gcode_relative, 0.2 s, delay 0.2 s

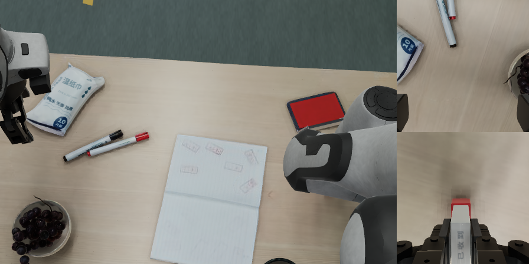R 421 -257 60, 1 0 -100, -36 93 -1, 14. L 387 338 258, 0 0 -100, -94 -34 0, 85. Camera 21 -21 1037, 43 6 -90, 13 -99 0

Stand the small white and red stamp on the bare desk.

T1 G91 G1 X0.9 Y0.1 Z0.2 A-0.1 B-0.3 C0.0 S39.5
T2 G91 G1 X0.0 Y0.0 Z0.0 A0.0 B0.0 C0.0 S85.0
